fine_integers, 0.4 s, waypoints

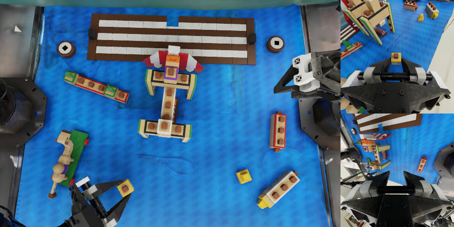R 4 -229 234, 0 45 -89, -5 -89 -45, 45. L -208 129 62, 49 -65 -57, -84 -53 -12, 31. Camera -138 9 678, 20 0 -98, 1 -100 0
386,-22863,23430,-26761,633,102,4541,-20812,12869,6159,21617,-12846,12112,3060

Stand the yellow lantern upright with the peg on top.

404,-22863,23468,-26609,561,86,4602,-20474,12118,5401,20525,-11840,11780,0
